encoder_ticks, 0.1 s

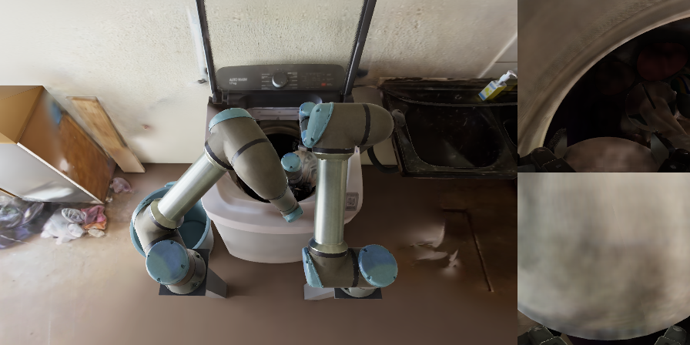R joints 90 -38 96 -138 -97 22, 594 -199 -183, -17 -11 -98, 33 93 -17, 87. L joints 31 -39 112 -175 -93 -39, 411 -136 -186, 6 -18 -98, 33 93 -15, 88. Camera -132 30 1043, 46 1 -89, 2 -100 -1
3074,1618,3135,477,942,2295,87,2402,1605,3326,58,993,1603,88

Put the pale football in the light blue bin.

3075,1612,3140,479,942,2295,87,2405,1602,3322,60,993,1604,88
